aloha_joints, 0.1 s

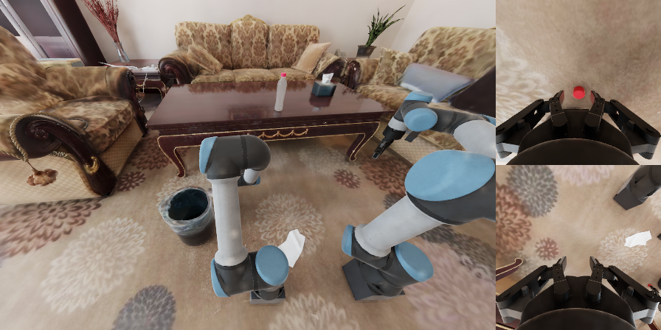R joints -210 -95 98 -93 -90 -245, 460 -360 472, 0 -1 -100, -58 82 -1, 51. L joints -173 -52 113 -137 -76 42, 459 501 47, -27 21 -94, -59 -81 -1, 57. Camera -164 346 972, 74 -3 -68, -3 -100 1
[-3.019, -0.902, 1.980, -2.395, -1.333, 0.727, 0.67, -3.663, -1.664, 1.708, -1.620, -1.572, -4.277, 0.60]

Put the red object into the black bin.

[-3.011, -0.871, 1.988, -2.430, -1.329, 0.736, 0.68, -3.663, -1.664, 1.708, -1.620, -1.572, -4.277, 0.60]
